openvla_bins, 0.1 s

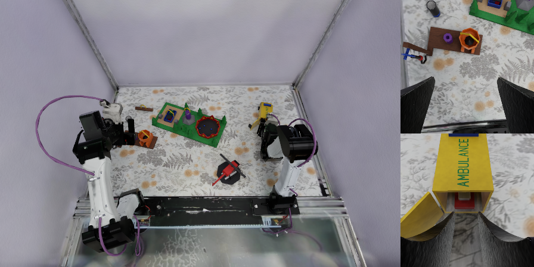R 358 -46 1097, 21 -69 69, 98 17 -13, 34. L -314 4 820, 7 -33 94, 100 6 -6, 88. Camera 965, -2 -51 -86

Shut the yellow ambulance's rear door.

125 120 113 123 130 135 30 128 128 128 128 128 128 255
